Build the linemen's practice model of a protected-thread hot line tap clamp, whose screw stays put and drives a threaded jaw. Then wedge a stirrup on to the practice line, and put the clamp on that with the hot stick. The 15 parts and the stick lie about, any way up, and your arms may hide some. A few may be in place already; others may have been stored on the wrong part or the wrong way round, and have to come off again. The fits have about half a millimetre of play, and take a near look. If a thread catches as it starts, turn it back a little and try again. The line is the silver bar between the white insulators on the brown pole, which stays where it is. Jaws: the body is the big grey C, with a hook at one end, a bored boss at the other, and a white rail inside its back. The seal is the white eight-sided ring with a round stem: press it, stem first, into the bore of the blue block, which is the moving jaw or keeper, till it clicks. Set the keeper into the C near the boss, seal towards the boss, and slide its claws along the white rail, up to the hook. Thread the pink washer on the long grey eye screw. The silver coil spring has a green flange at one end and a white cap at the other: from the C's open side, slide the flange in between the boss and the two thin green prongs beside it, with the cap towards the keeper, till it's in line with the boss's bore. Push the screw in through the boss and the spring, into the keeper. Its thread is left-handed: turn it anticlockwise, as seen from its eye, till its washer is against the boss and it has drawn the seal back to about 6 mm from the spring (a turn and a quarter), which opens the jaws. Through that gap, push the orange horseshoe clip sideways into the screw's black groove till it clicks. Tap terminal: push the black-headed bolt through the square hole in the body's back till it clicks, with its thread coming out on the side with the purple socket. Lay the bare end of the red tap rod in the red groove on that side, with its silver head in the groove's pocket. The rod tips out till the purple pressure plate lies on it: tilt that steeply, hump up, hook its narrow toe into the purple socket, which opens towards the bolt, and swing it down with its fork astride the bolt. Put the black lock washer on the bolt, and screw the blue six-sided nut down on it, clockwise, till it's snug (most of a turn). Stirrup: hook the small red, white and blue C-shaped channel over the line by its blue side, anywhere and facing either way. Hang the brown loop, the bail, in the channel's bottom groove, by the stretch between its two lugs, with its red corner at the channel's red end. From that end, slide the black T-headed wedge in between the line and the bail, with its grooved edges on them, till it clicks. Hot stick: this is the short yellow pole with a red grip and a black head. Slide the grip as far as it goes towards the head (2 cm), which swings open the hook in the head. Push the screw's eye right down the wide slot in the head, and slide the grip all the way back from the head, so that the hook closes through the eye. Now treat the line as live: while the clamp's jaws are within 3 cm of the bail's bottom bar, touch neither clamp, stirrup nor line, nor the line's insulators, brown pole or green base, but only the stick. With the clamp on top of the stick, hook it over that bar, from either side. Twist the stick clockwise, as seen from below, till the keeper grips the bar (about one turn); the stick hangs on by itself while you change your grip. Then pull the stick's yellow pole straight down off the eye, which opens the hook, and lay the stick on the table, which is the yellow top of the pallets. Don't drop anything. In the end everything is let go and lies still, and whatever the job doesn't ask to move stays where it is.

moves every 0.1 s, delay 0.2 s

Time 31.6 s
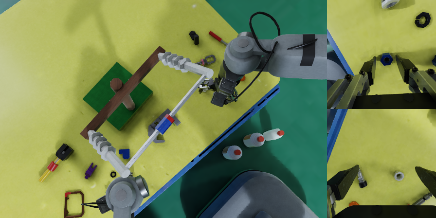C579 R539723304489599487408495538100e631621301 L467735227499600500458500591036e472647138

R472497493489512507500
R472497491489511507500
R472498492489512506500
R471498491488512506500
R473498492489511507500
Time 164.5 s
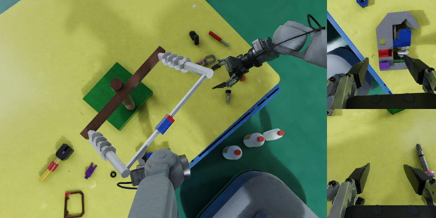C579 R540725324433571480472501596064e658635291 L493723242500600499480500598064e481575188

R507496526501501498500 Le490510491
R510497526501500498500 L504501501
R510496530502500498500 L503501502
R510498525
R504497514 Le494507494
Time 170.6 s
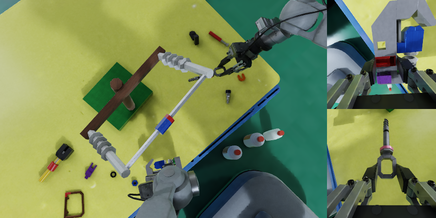C579 R546710324444579474478516596034e659628293 L502720236506600504480498598034e471583174

R503461453494501497490 L508459516505501497490
R504462454494501497490 L508459517505501496490
R504462454494502498490 L507460517504500496490
R504462455494502498490 L507460518504500496490
R509464455495502496490 L506460518505500497490
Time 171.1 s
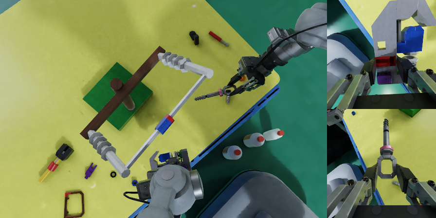C579 R549693301448579467484529594034e670620289 L507701242513599510479493598034e472574166

R510463453494502495490e507432492 L505461517505500497490
R510466456494502496490e505436489 L505471513503500498490
R509470462495502496490e503446488 L503480510502500499490
R508476470497502497490e503460488 L502485507502500499490
R505484480499501498490 L501488506
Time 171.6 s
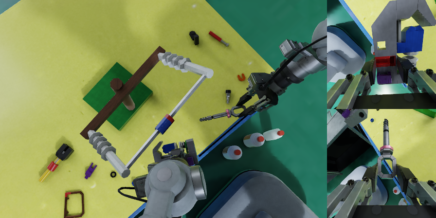C579 R551678281451577460489540591034e672595288 L510685249518597515479489597034e473568161

R498490484499500499490 L501492503
R493492486498500500490 L501496502
R493493488e488478499 L500498501
R494494490499500500490e487474498 L500498501
R497496493 L501498501
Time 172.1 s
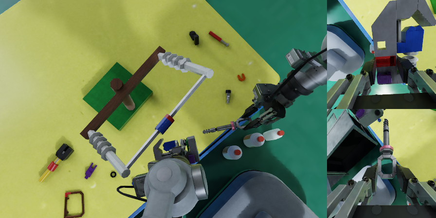C579 R551671272452577458492544590034e672583285 L511681250519597516478488597034e474567160

R496497493499501499490 L501498501
R495496493e488481498 L500498501
R495495492e486476496 L500498501
R497496494 L501498501
R499498496 L501498501
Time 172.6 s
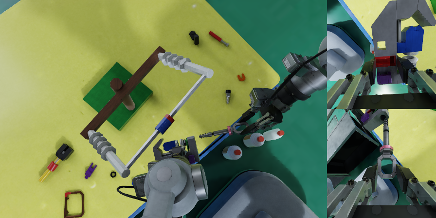C579 R548670269452577458494545589034e666574284 L511681250519597516478488597034e474567160

R499498497e496493499 L500498501
R499498498e496494499 L500498501
R500498498 L501498501
R499498498 L501498501
R499498498 L500498501
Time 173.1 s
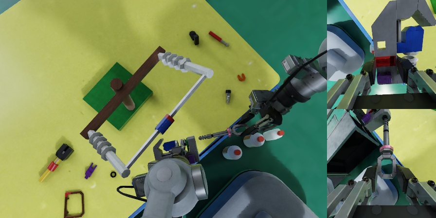C579 R548670268453578458494544590034e663569283 L511681250519597516478488597034e474567160

R499498498 L500498501
R499498498 L501498501
R499498498 L501498501
R499498498 L500498501
R499498499 L500498501
L501498501
L501498501
L500498501
R498499500 L500498501
R497500499 L501498501
R497501499e484482497 L501498501
R497502499e480476495 L500498501
R500504501 L500498501
R499504500 L501498501
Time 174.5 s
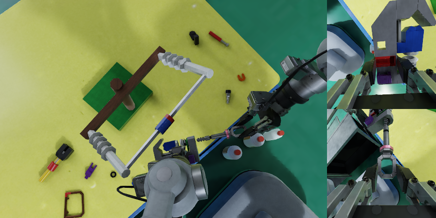C579 R546669266452577458493545589034e661566283 L511681250519597516478488597034e474567160

R497502500e486487497 L501498501
R497501500e483483495 L500498501
R499502502 L500498501
R498502501 L501498501
R497502501 L501498501
